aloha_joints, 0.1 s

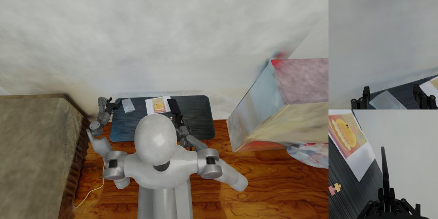R joints -11 39 -39 -121 -36 35 -9, 421 -104 85, 95 23 -22, 30 -35 89, 9. L joints 4 11 -31 -126 -2 49 -47, 461 324 226, 93 -25 -26, -26 -97 3, 70. Camera -146 -24 1228, 47 1 -88, -1 -100 -2
[0.064, 0.188, -0.536, -2.196, -0.032, 0.863, -0.827, 1.00, -0.197, 0.673, -0.688, -2.115, -0.630, 0.604, -0.165, 0.13]

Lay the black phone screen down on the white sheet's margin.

[0.064, 0.188, -0.536, -2.196, -0.032, 0.863, -0.827, 1.00, 0.028, 0.631, -0.885, -2.020, -0.901, 0.785, 0.012, 0.00]
